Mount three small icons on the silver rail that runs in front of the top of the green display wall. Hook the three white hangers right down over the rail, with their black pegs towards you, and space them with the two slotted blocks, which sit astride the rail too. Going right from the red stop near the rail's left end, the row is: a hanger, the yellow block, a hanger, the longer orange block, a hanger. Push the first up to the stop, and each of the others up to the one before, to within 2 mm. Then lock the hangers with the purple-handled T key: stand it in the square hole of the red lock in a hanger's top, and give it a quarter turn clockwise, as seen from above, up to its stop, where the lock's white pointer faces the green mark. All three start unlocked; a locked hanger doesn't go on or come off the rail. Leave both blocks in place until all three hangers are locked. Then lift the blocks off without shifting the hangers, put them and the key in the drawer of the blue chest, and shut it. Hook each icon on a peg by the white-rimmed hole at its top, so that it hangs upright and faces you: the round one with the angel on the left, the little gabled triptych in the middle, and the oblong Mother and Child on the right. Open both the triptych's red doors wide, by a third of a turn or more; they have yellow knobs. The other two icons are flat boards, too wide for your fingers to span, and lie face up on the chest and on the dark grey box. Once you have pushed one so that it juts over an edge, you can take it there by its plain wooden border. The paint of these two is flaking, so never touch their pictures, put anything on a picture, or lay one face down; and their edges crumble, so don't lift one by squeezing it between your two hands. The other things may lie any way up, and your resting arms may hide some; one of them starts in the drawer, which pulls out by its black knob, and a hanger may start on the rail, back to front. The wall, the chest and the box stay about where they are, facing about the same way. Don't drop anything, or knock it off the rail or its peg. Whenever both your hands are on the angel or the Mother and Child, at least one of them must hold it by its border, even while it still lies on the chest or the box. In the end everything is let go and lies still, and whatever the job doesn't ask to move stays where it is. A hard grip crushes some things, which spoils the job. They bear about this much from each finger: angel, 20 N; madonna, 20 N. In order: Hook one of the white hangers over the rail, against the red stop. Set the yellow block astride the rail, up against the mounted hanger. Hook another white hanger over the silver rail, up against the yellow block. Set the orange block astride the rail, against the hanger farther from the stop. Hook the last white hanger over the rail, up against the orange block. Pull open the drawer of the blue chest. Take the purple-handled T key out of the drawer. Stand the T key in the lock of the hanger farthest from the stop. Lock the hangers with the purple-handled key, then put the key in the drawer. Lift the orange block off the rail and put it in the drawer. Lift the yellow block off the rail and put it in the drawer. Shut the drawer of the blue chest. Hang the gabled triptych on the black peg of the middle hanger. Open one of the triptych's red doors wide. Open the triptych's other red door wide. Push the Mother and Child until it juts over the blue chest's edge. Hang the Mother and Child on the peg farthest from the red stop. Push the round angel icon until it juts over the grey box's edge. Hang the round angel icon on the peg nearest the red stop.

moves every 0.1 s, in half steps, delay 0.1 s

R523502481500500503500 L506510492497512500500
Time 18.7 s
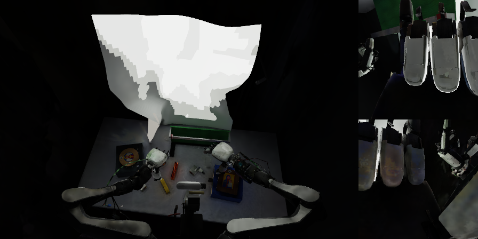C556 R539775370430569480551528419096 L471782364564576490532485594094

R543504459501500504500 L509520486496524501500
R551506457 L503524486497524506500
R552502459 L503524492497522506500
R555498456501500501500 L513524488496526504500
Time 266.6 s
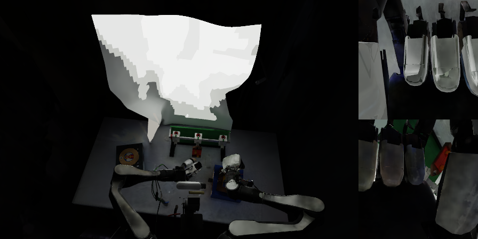C556 R567778354486599502493501400022 L516802383516509598484598493000

L497498506496492496500
hold
hold
hold
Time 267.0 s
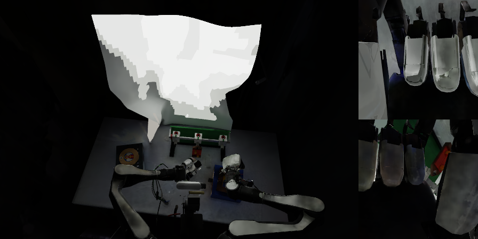C556 R567778354486599502493501400022 L515802384511512599487599489000

hold
L504498516
L505498528
L505496540
L505496540
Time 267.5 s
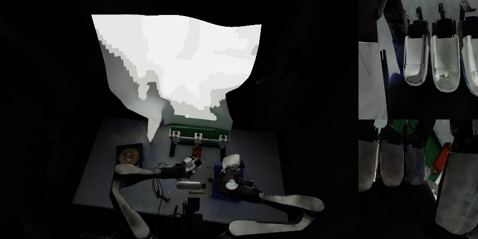C556 R567778354486599502493501400022 L515802387511512599486598489000

L515498524
L524498510
L527502491
L526502481
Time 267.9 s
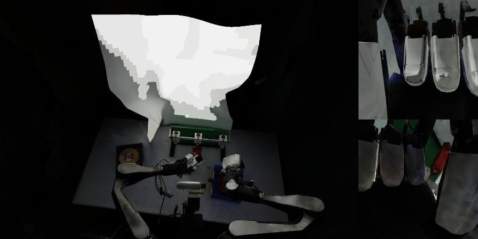C556 R567778354486599502493501400022 L517802392511512599487599490000

L523504478
L525504477
L527504477
L530502480
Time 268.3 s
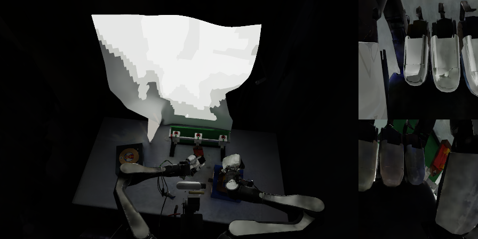C556 R567778354486599502493501400022 L520801390510511599487599490000

L530502485
L531500489
L533500494
L531498501
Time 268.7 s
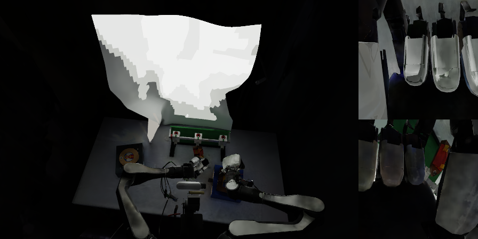C556 R567778354486599502493501400022 L526802387511512599487599489000

L530500505
L530498508
L506500492
L485502476
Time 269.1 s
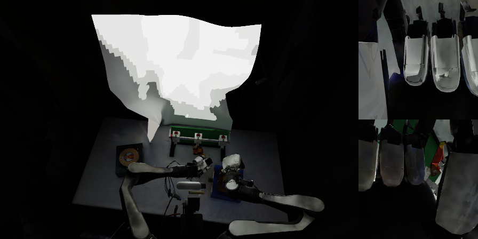C556 R567778354486599502493501400022 L530802388511512599487599490000

L474494475
L465488484
L465472495
L467464501
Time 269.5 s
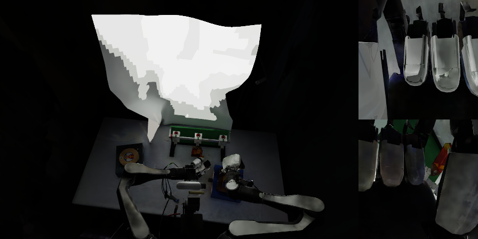C556 R567778354486599502493501400022 L527801384512512599487599489000

L469460505
L470462506
L476476515
L481488524
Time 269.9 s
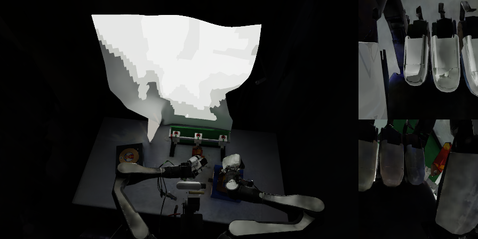C556 R567778354486599502493501400022 L522794384512512599487599489000

L484496526
L484498529
L498498521
L512498513
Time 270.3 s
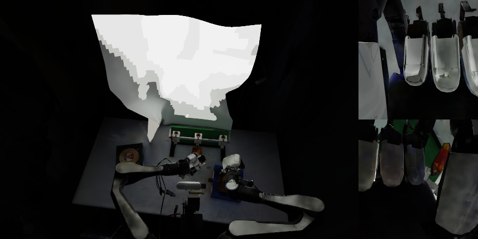C556 R567778354486599502493501400022 L520793388512513598487598489000

L520494509
L521490508
L520482503
L521474499
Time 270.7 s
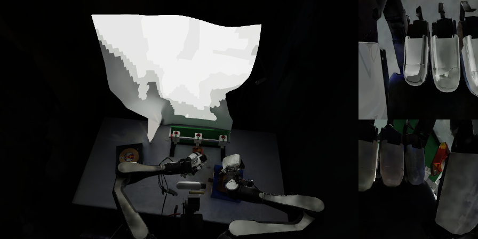C556 R567778354486599502493501400022 L522794388511514598486598488000

L524478499
L527486499
L528496498
L531498501
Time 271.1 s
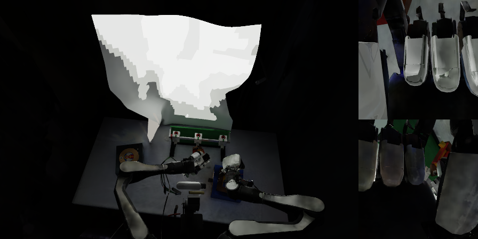C556 R567778354486599502493501400022 L526790389511512599487599490000

L528500506
L525498512
L511498500
L502500487
